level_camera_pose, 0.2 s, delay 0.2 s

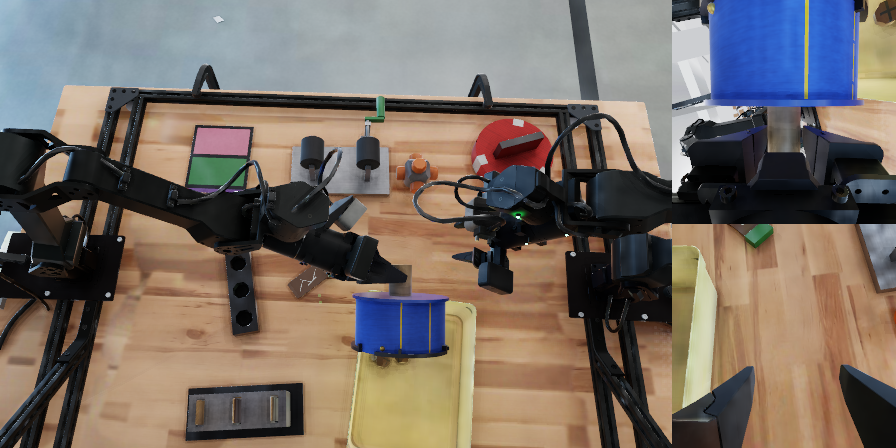R 192 742 263, -57 82 10, 16 -1 99, 49. L 76 679 187, 91 31 -27, -23 93 30, 30. Camera 863, -1 93 37, 100 1 0
R548686316443582510516499599049 L519670297591531473477593530030

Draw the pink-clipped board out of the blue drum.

R548686316443582510516499599050 L524669283595531493482569570000
